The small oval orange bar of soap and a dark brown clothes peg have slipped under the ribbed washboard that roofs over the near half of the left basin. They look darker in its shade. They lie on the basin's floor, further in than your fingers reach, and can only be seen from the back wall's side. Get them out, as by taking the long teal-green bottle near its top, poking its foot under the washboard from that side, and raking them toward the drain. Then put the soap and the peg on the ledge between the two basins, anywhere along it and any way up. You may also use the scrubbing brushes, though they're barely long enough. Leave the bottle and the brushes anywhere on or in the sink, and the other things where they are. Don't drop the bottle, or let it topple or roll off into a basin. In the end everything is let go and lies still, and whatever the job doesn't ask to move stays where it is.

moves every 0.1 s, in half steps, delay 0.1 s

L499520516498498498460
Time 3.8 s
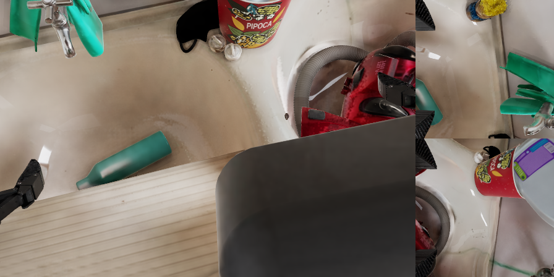C566 R585655358459558571587501549106e610645240 L424660316501560580600498501105e459645202

L496538530497496495460
L498552542497496495460
L497556546497494495461
L500554543497494493479
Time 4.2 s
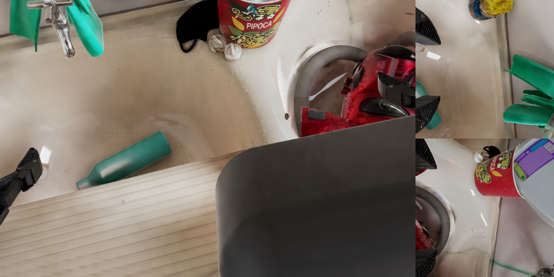C566 R585655358459558571587501549106e610645240 L423667322500562579600496504068e459647206

L500552543498494491490e494508529
L498558542498490491500e494508531
L495552536498490491500
L502554535496486487500
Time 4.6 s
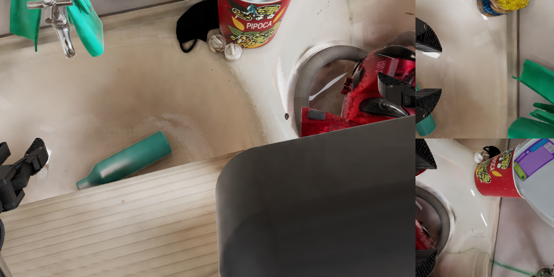C566 R585655358459558571587501549106e610645240 L422679330498563577599490510053e459649213

L499560538497482483500
L503546527498486487500
L499544524501482486500e516506525
L496554530500474480500e520506532
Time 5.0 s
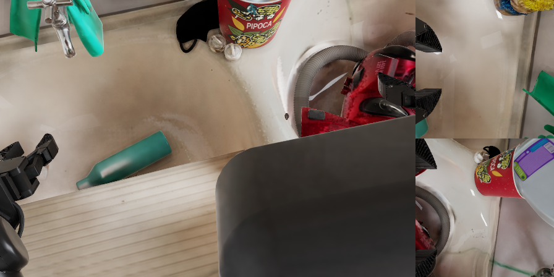C566 R585655358459558571587501549106e610645240 L422689336496565576596481521053e464651221

L495542517499482486500
L496540520501482486500
L493554525499474482500
L503562527497472475500e508502534
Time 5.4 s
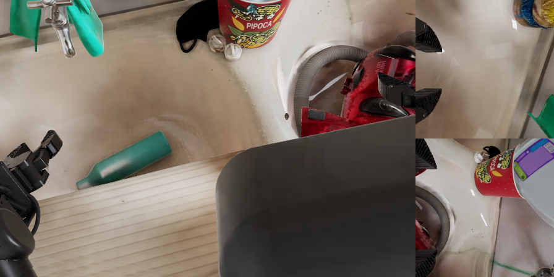C566 R585655358459558571587501549106e610645240 L421699341492566575589471536053e468653226

L499552524494472477500
L498544512490472480500
L502534509490472480500
L503528505488472479500
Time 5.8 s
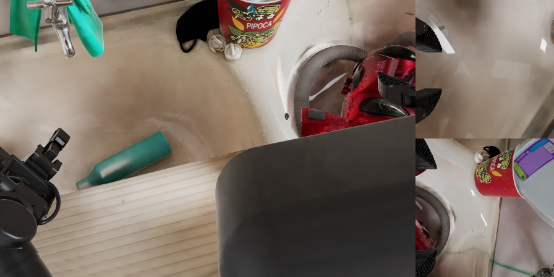C566 R585655358459558571587501549106e610645240 L422709344488572569573460555053e469653233

L506526503486472479500
L506524503485472481500
L506524503485472481500
L511524504486474479500
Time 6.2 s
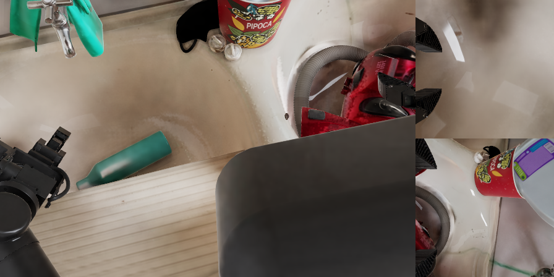C566 R585655358459558571587501549106e610645240 L422714344485580558554458573053e467653237

L511524504488474479500
L509526504488472479500
L512526502486472479500
L511524504485474481500
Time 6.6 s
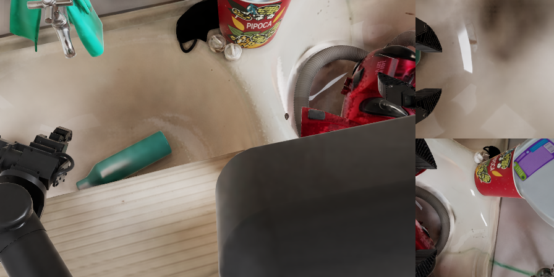C566 R585655358459558571587501549106e610645240 L424719344487588547532459586053e467652242

L511522504485474481500
L510522500483474481500
L511520496483472483500
L511516494483472483500
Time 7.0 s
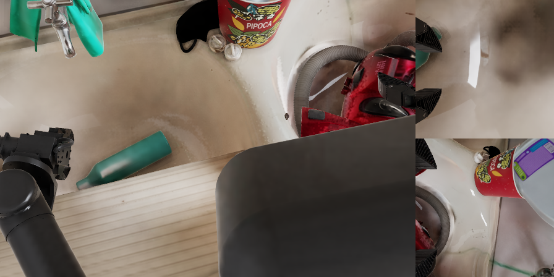C566 R585655358459558571587501549106e610645240 L425724343492594534508467594053e465651248

L512516490483474483500
L508516489483472484500
L510516490481472484500
L512516492481474484500
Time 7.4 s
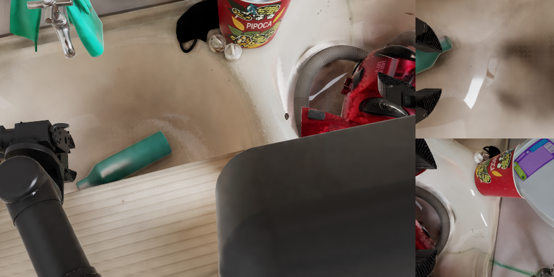C566 R585655358459558571587501549106e610645240 L427728340498598520485480597053e465649253

L509514494483474484500
L507508495490484490500
L507506495491486492500
L507508493490482490500e478492510
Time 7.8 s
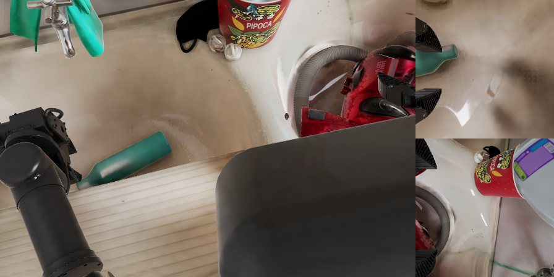C566 R585655358459558571587501549106e610645240 L428730339504599510469492595053e463647258

L507510495488482490500e473490513
L499506494491492496500
L505504497493492495500
L505508493491486492500
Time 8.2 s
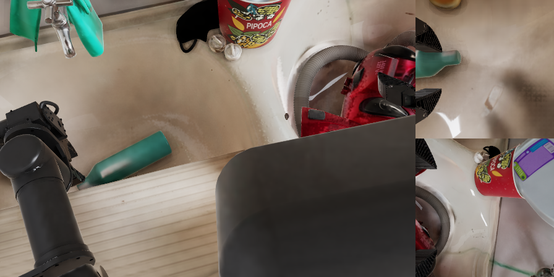C566 R585655358459558571587501549106e610645240 L429732337509600504460500592053e459646261

L505506495491486492500e478490510
L505504497495492495500e473492503
L497504495494496499500
L502504498
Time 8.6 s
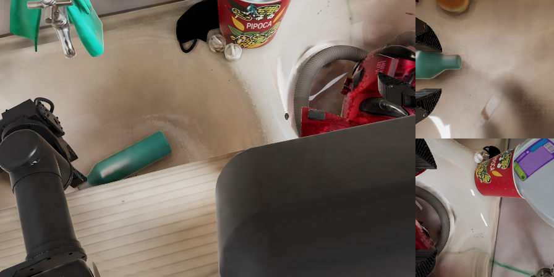C566 R585655358459558571587501549106e610645240 L430733336513599500453507588053e456644263

hold
hold
hold
L503514494
L506526491
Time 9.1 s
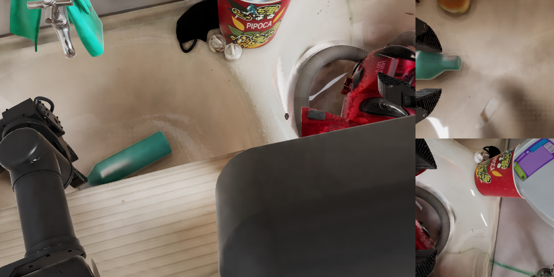C566 R585655358459558571587501549106e610645240 L430733336514599499452508587053e456644263

L508538487
L510540488
L508530489e481498494
L507522495e478496496
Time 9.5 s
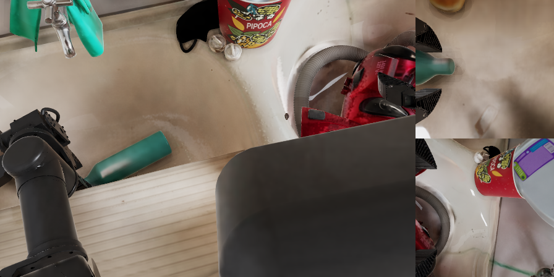C566 R585655358459558571587501549106e610645240 L432740334515599499451508587053e456644263

L498522491
L505520495
L502512498
L504510501
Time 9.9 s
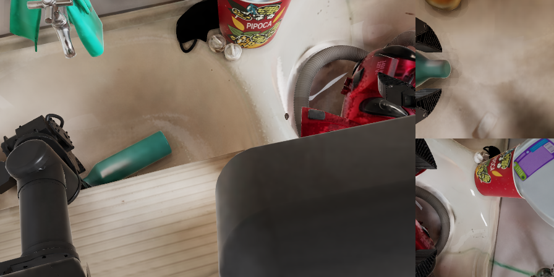C566 R585655358459558571587501549106e610645240 L432744333514599499452508587053e453643263

L504510501e486496499
L504510501e484496499
L495510495
L500510498
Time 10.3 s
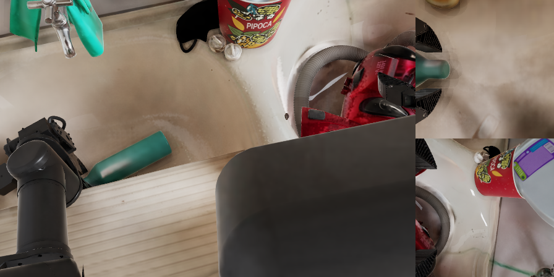C566 R585655358459558571587501549106e610645240 L433746333514599499452508587053e452642264

L502510498
L502504500500498500460
L504502503500500500460
L502500502500500500460
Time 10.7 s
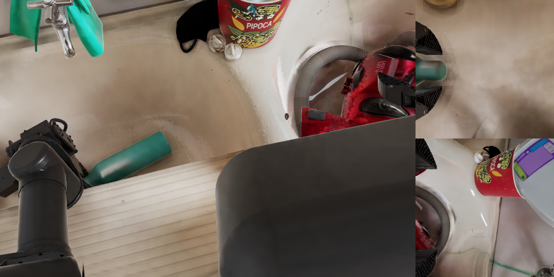C566 R585655358459558571587501549106e610645240 L433747333514599499451508587038e452642264

L502500502502500500469
L502500502502500500469
L500500502500500500469
hold
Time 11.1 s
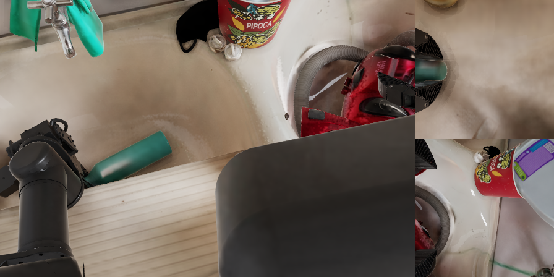C566 R585655358459558571587501549106e610645240 L433747333514599499451508587031e452642264

hold
hold
hold
L497492507505506507490
L493484515508510512490
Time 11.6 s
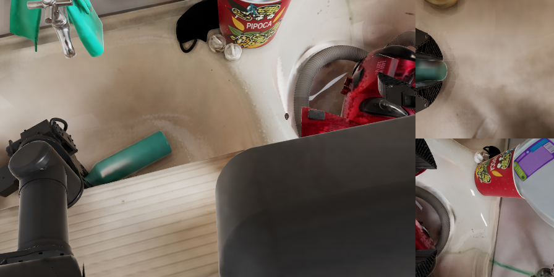C566 R585655358459558571587501549106e610645240 L433747333513599499452507587031e452642264

L492476523513516519490
L489470528514520525490
L492468533516522525490
L494468533518524526490e482506466
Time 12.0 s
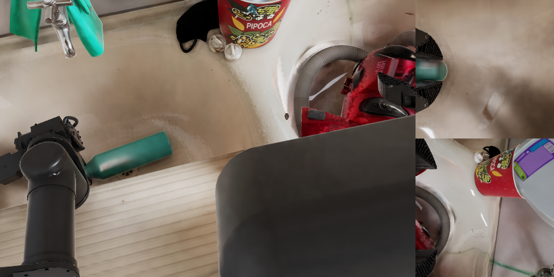C566 R585655358459558571587501549106e610645240 L431742338499600507462493592031e453645258

L494468531518526524490e476504465
L496468532518526524490
L502468533518526522490
L504468531518526522490
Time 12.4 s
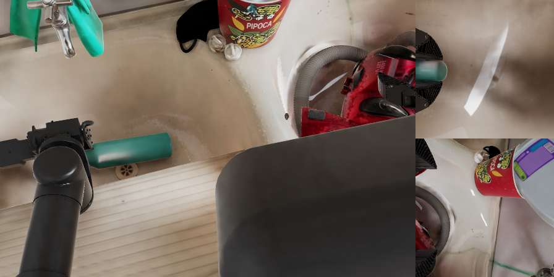C566 R585655358459558571587501549106e610645240 L429735346485596522482475595031e450646252

L509468530520526522490
L511468530520528522490
L515466527518528522490
L518466526516526521490
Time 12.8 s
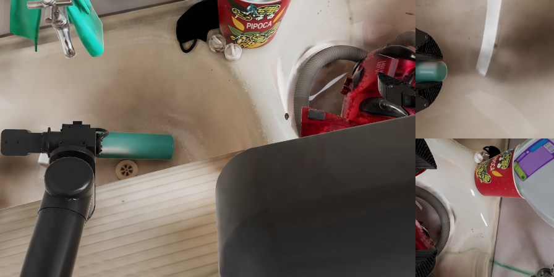C566 R585655358459558571587501549106e610645240 L430728352476589540505460592031e448647246

L521466526516528521490
L523464527518528522490
L524466523519528520490
L525468519519528520490
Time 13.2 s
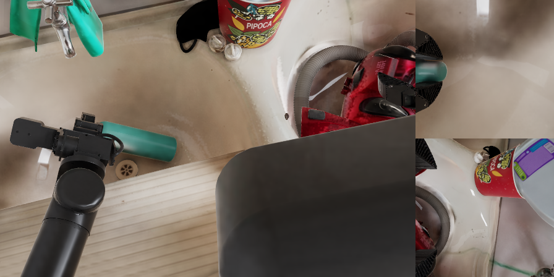C566 R585655358459558571587501549106e610645240 L434721358472578556529451582031e445647242

L525468517517528519490
L529470518517528517490
L532470516519530518490
L532472512519530518490
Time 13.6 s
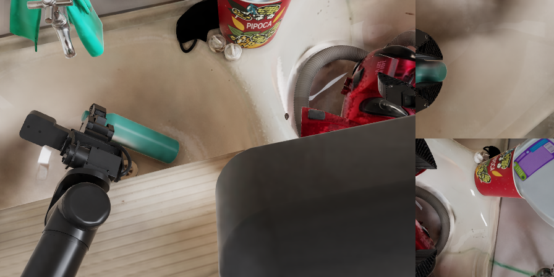C566 R585655358459558571587501549106e610645240 L440714363475566571551446567031e441646238

L533474510517530516490
L533476508517530516490
L531476506517530516490
L532476504517530516490
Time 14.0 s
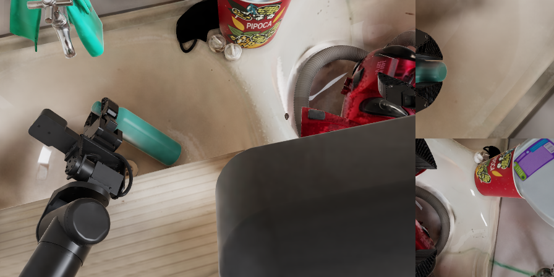C566 R585655358459558571587501549106e610645240 L447709365486553584570446546031e438644235

L532476502518530514490
L532478502520530514490
L526476503520530512490
L519474506521528510490
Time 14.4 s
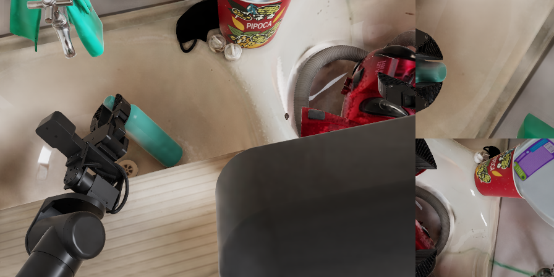C566 R585655358459558571587501549106e610645240 L455703366502540592583448520030e434642233

L508466512523528508490e491494502
L505460517524530504490
L494462519520524504490
L492464519520520504490
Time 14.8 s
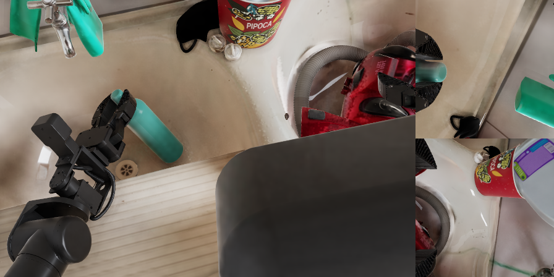C566 R585655358459558571587501549106e610645240 L459698367522526594587450494030e432641234

L495470515516514503490
L494482511508508501490
L497488507
L495492505
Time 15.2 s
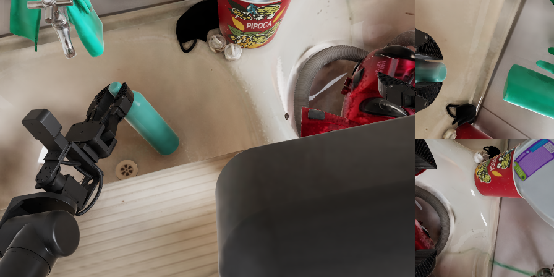C566 R585655358459558571587501549106e610645240 L459693369531519593586452481030e431640236

L495496503
L495496503
L495496503
L495496503
L497496504
L498496502
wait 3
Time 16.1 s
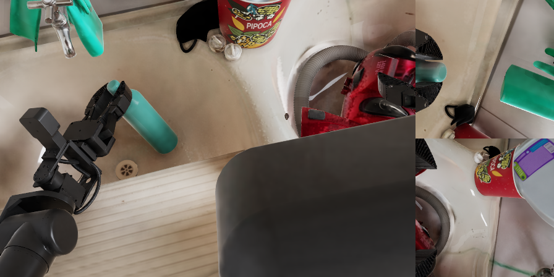C566 R585655358459558571587501549106e610645240 L459693370531518593586453481030e431640237

hold
L504496503502502500490e502502500
L511488506503510505490e506502503
L521480508506520509490e507504507
L519476508506528511490e506504509
L514482503504532513490e510504512
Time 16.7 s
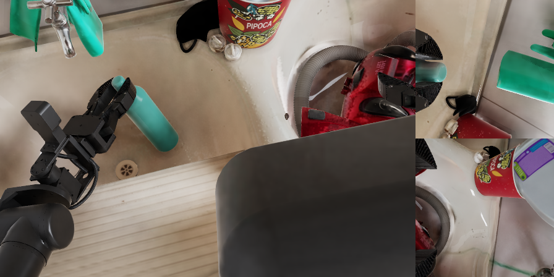C566 R585655358459558571587501549106e610645240 L463690370540517590585457470030e432640237

L496486497501532514490e510506512
L482498488495530515490e510506512
L463510479487526514490e510506512
L447516470482522511490e510506512
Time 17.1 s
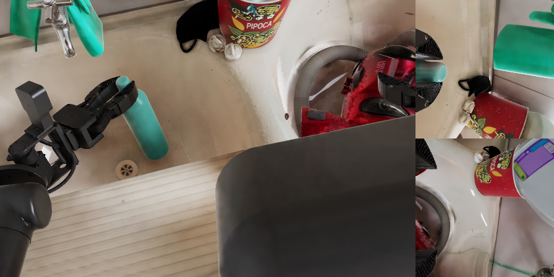C566 R585655358459558571587501549106e610645240 L464689369558522579580465451030e433641239

L436518461478516506490e510506510
L431520456478510500490e511504508
L433518455478504496490e509504508
L441514458479500494490e509504506
